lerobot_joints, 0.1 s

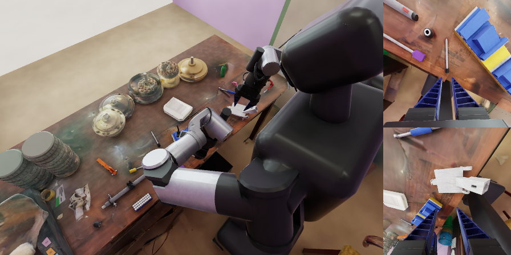R joints -15 -51 10 -123 -59 95 19, 300 -239 113, 13 14 -98, -94 -31 -17, 50. L joints -64 37 -77 -112 50 89 -27, 294 76 55, 20 10 -98, 43 -90 0, 26. Camera 49 386 910, 37 -39 -85, -72 -69 0
{"right_j1.pos": -15.4, "right_j2.pos": -51.3, "right_j3.pos": 10.0, "right_j4.pos": -123.5, "right_j5.pos": -59.4, "right_j6.pos": 94.7, "right_j7.pos": 19.4, "right_grip.pos": 49, "left_j1.pos": -64.2, "left_j2.pos": 37.1, "left_j3.pos": -76.6, "left_j4.pos": -112.3, "left_j5.pos": 49.8, "left_j6.pos": 88.9, "left_j7.pos": -27.3, "left_grip.pos": 25}

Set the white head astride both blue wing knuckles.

{"right_j1.pos": -14.6, "right_j2.pos": -53.2, "right_j3.pos": 10.0, "right_j4.pos": -124.1, "right_j5.pos": -59.9, "right_j6.pos": 94.4, "right_j7.pos": 28.4, "right_grip.pos": 47, "left_j1.pos": -64.2, "left_j2.pos": 37.1, "left_j3.pos": -76.6, "left_j4.pos": -112.3, "left_j5.pos": 49.8, "left_j6.pos": 88.9, "left_j7.pos": -27.3, "left_grip.pos": 25}
